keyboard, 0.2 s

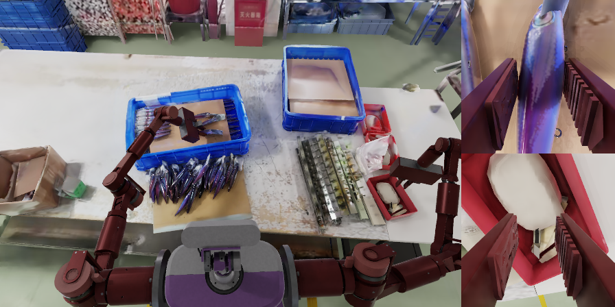R 724 1099 581, 1 100 0, 96 -1 -29, 24. L -165 1131 920, 56 78 28, 24 17 -96, 28. Camera 1221, -2 82 57, 100 2 0

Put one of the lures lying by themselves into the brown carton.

R> x1 L> a6 r23 s3 x28
